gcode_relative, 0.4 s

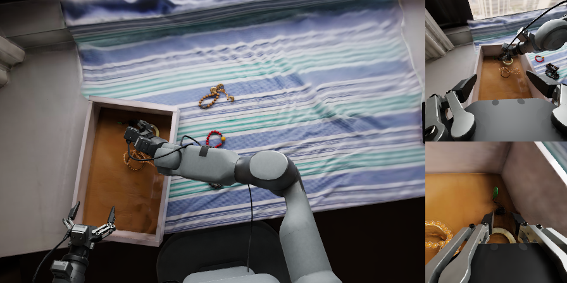R 552 233 24, 54 43 -72, 79 -56 25, 35. L 298 326 243, 77 -23 -59, -27 -96 1, 100. Camera 337 -35 1328, 8 -1 -100, -15 -99 0

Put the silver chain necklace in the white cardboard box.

T1 G91 G1 X-0.8 Y-0.6 Z9.9 A0.0 B0.0 C0.0 S35.1
